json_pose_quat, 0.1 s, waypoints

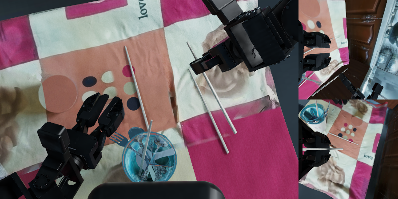R 373 -188 201, 16 32 -93, 37 -89 -24, 4. L 340 34 208, 68 -59 -42, -51 -80 30, 16. Camera 151 -6 1143, 18 -5 -98, -26 -97 0
{"right": {"position": [0.373, -0.188, 0.201], "rotation": [0.146, -0.967, -0.177, -0.111], "gripper": 0.004}, "left": {"position": [0.340, 0.034, 0.208], "rotation": [0.270, 0.829, -0.158, 0.464], "gripper": 0.016}}

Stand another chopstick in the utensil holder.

{"right": {"position": [0.337, -0.168, 0.241], "rotation": [0.210, -0.932, -0.229, -0.187], "gripper": 0.000}, "left": {"position": [0.379, 0.024, 0.198], "rotation": [0.234, 0.877, -0.119, 0.402], "gripper": 0.023}}
